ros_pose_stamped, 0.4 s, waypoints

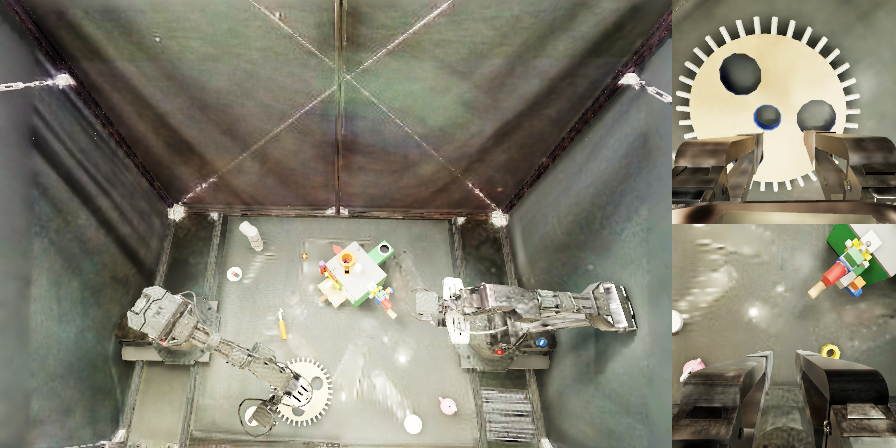R -2 -255 275, 0 29 -96, 100 0 0, 17. L -156 113 68, -2 -2 -100, 57 82 -3, 31. Camera -223 0 1250, 44 0 -90, 2 -100 1
right_pose: {position: {x: -0.0021, y: -0.2549, z: 0.2749}, orientation: {x: -0.700, y: -0.699, z: -0.104, w: 0.103}}
right_gripper: {position: 0.0167}
left_pose: {position: {x: -0.1565, y: 0.1127, z: 0.0682}, orientation: {x: -0.299, y: -0.954, z: 0.011, w: 0.006}}
left_gripper: {position: 0.0311}

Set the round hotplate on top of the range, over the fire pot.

right_pose: {position: {x: -0.0021, y: -0.2547, z: 0.2751}, orientation: {x: -0.699, y: -0.700, z: -0.103, w: 0.103}}
right_gripper: {position: 0.0173}
left_pose: {position: {x: -0.1536, y: 0.1138, z: 0.0588}, orientation: {x: -0.302, y: -0.953, z: 0.000, w: -0.001}}
left_gripper: {position: 0.0300}
